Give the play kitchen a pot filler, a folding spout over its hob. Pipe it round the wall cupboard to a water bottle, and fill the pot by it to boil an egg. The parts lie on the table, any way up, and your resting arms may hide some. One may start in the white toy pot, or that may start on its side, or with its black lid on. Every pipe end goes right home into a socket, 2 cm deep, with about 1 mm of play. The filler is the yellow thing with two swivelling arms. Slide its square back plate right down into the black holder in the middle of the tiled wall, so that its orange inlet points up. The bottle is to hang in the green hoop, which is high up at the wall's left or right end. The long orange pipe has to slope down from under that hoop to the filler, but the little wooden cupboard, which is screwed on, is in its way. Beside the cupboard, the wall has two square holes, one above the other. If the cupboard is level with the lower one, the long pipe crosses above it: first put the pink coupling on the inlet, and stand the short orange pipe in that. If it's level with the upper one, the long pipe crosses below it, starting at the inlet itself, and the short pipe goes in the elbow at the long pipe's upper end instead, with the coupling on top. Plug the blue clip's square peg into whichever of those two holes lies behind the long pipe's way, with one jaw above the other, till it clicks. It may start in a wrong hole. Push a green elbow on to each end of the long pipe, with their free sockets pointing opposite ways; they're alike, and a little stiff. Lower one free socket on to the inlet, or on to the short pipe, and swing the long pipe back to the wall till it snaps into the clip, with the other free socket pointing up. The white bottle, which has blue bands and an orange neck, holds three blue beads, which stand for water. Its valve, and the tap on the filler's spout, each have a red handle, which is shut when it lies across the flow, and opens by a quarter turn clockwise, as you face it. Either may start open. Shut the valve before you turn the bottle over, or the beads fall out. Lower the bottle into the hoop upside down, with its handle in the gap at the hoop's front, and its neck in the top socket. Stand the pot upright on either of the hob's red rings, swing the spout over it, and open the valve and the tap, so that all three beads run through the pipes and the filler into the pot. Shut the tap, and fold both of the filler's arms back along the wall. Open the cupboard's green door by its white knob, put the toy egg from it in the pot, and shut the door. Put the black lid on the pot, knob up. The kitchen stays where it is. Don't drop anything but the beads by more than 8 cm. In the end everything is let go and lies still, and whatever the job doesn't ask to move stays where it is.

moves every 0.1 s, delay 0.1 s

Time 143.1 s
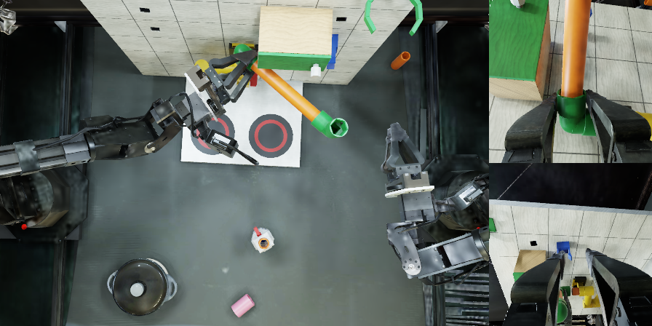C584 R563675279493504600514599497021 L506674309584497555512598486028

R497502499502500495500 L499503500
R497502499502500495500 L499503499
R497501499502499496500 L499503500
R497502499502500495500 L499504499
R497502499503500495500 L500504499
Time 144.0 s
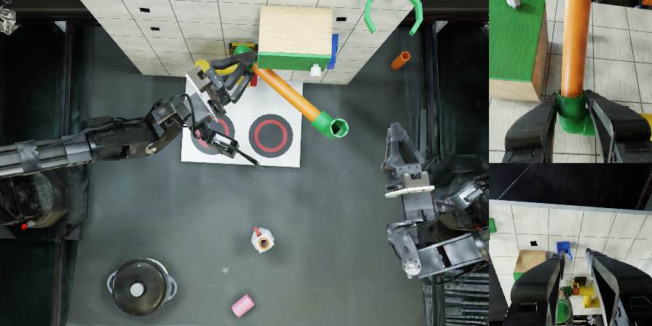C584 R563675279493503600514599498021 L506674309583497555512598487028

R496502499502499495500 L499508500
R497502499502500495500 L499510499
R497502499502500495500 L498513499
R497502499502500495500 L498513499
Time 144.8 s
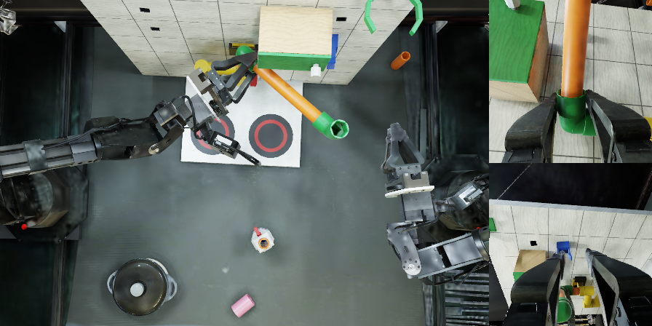C584 R563676279493504600514599498021 L506675309583492555516598490028

R497501499502500495500 L497524500497500503490
R497501499502500495500 L500500500500500500490
R497502499502500495500 L500500500
R497502499502500495500 L499503500
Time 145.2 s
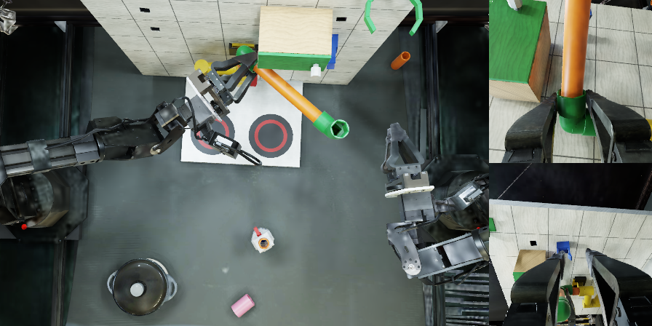C584 R563676279493504600515599498021 L507675309583491555517598490028

R497502499502500495500 L499503499
R497502498502500495500 L499503500
R497501499502500495500 L499502499500500500490
R497501499502500496500 L498500499
R497501499502500496500 L497497499
R497501499502500496500 L496494499500500499490
R497501499503500495500 L495494496
R497501499502500496500 L493494495
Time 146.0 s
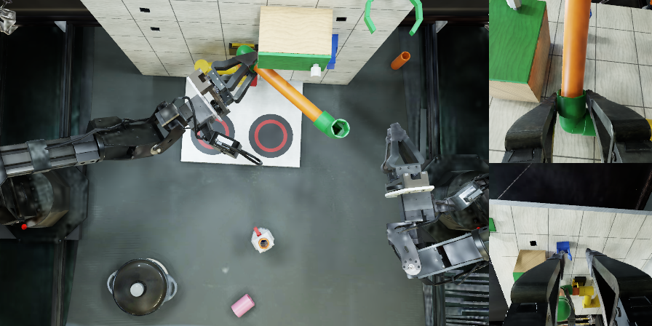C584 R563676279493504600515599497021 L507675310583491555517598490028

R497502499502500495500 L493496495
R497501499502500496500 L493498496
R497501499502500496500 L494499497
R497501499502500496500 L494499498
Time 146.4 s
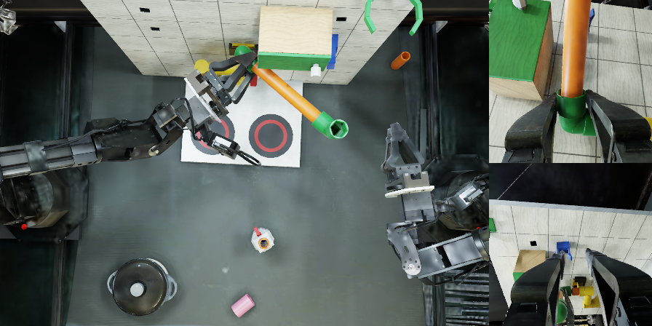C584 R563676279493504600515599498021 L506674309583491555517598490028

R497502499503500495500 L495498498
R497501499502499496500 L496498497
R498500499502500496500 L495498498
R498501499502500497500 L495498498
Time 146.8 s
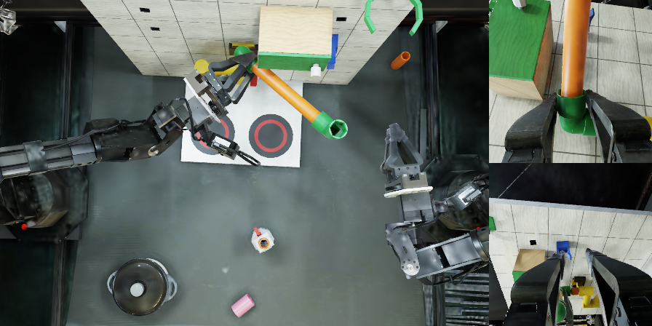C584 R563676279493503600515599498021 L506674309583491555518598490028

R498501499502500496500 L495498498
R498501499502500497500 L495498499
R498501499501500497500 L495499498
R498501499501500497500 L497500498
R498500499502500497500
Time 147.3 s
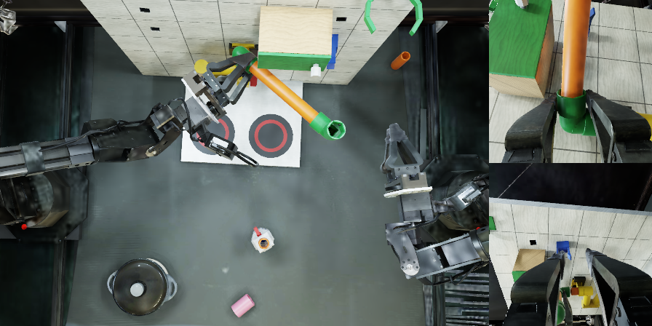C584 R563676279493503600516599498021 L505674309583491555518598490028

R498501499501500497500
R498501499501500497500
R498501499501500497500
R498500499502499497500
R498501499501499497500
R498501499501500497500
R498501499501500497500
R498501499502500497500
R498501499502500497500
R498500499501500497500
R498501499501500497500
R498501499501500497500
R498501499501500497500
R499501500502500497500
R498500499502500497500 L500501501
R498500499501500497500 L500500501
R498500499501500497500 L500504501
R498501499501500497500 L501505501
R498501499501500497500 L502506501
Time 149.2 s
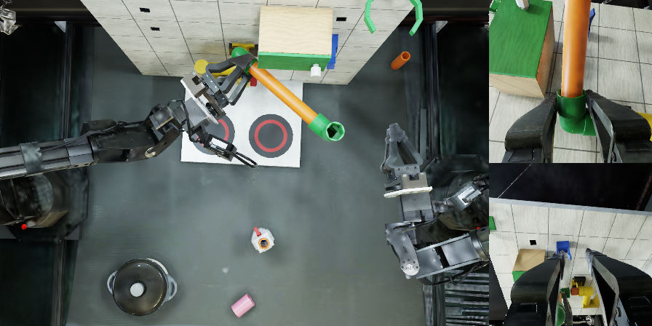C584 R563676279493503600516599498021 L504673308583490555518598491028

R498501499501500497500 L502510502500500502490
R498501499501500497500 L503513502
R498501499501500497500 L503513502499500503490
R498501499501500497500 L503514502499500503490
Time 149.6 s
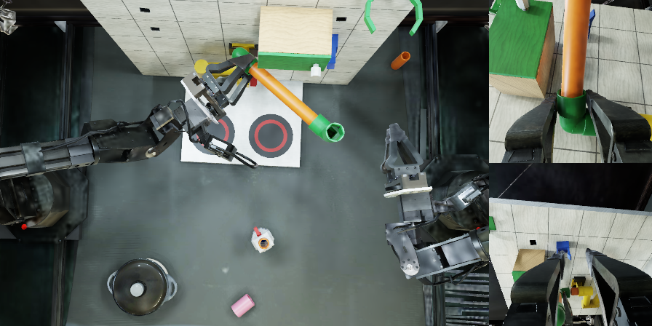C584 R563676279493503600516599498021 L505674308583490555518598491028

R498500499502499497500 L503514502499500503490
R498501499502500497500 L502514503499499503490
R498501499501500497500 L502514503498499503490
R498501499501500497500 L503517502497499504490
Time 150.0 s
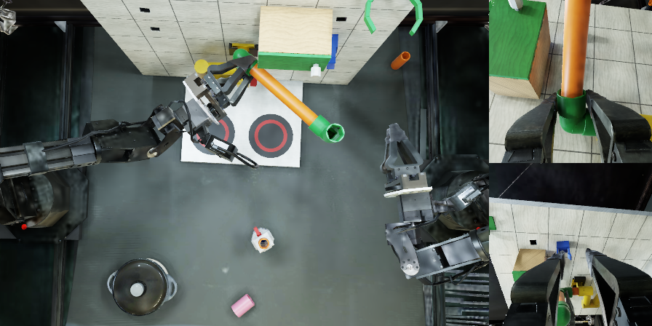C584 R563676279493503600516599498021 L505675308583491555517598491028

R498501499501500497500 L503519502496498505490
R498501499501500497500 L500500500500500500490
R498501499502500497500 L500500500
R498501499502500497500
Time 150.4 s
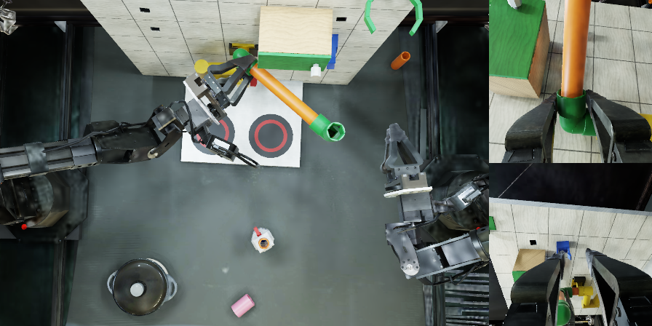C584 R563676279493503600516599498021 L505675308583491555517598491028

R498501499501500497500 L500503501
R498500499501500497500 L500502501
R498501499501500497500 L500503501
R498501499502500497500 L500503501
R498501499501500497500 L500503502
R498501499501500497500 L501503503
R498501499501500497500 L501505504
R498501499501499497500 L500504506
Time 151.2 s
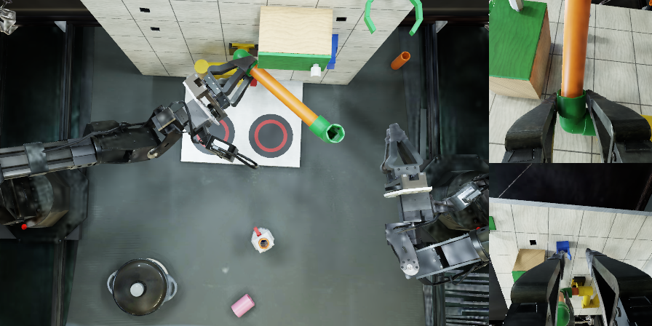C584 R563676279493503600516599498021 L505675308583491555517598491028

R498501499501500497500 L500506506
R498501499502500497500 L500507506
R498500499501500497500 L501509505
R499500500501500497500 L500512505
